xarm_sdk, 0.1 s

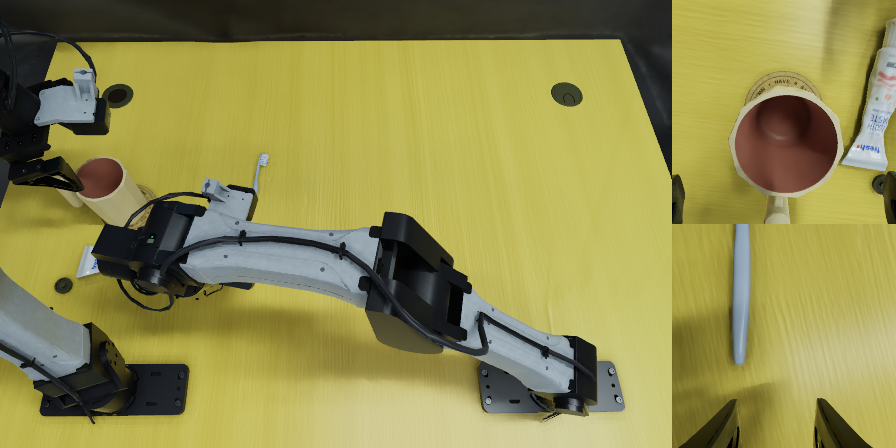R 189 140 62, 48 -13 -87, -21 -98 3, 38. L 296 358 162, 2 -25 -97, -99 -14 1, 97. Camera -80 0 720, 43 -1 -90, -1 -100 0
right.set_servo_cartesian([188.7, 139.8, 61.9, 178.0, -29.7, -11.4])
right.set_gripper_position(325)
left.set_servo_cartesian([296.4, 357.7, 162.2, 179.2, -14.7, -81.7])
left.set_gripper_position(841)

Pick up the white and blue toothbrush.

right.set_servo_cartesian([216.8, 145.6, 64.5, 182.0, -29.4, -13.7])
right.set_gripper_position(320)
left.set_servo_cartesian([296.4, 357.7, 162.2, 179.1, -14.7, -81.7])
left.set_gripper_position(850)
